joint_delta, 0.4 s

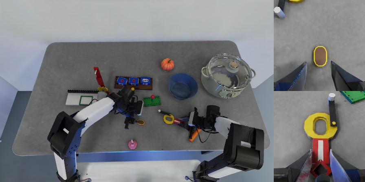R joints -15 94 36 -22 -49 -82, 274 -244 15, 28 70 -66, 93 -36 1, 25. L joints -37 111 78 -41 25 64, 289 -8 52, -10 -48 -87, -97 23 -1, 36. Camera -2 3 914, 47 -1 -88, -3 -100 0

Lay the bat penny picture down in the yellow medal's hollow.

R500500499499508500475 L499496496493508499502
